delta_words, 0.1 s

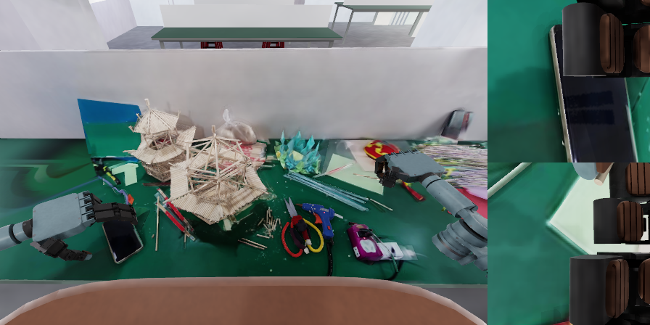R 489 530 462, 0 100 -1, -34 -1 -94, 2, tips -72 -82 99, -68 -98 103, -40 -90 84, -14 -82 62, 5 -92 54. L -394 536 252, -1 100 -3, 57 3 82, 118, tips -79 56 118, -106 188 105, -81 201 100, -12 82 61, 8 91 52. Base. Camera 600, 0 70 72, 100 0 0

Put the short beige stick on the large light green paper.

R right 0 tipaway 0 close 2t500500500i500499500m500501499r500500500l500500499 L right 0 tipaway 0 open 2t500500500i500499500m500499500r500500500l500500501 B510500498
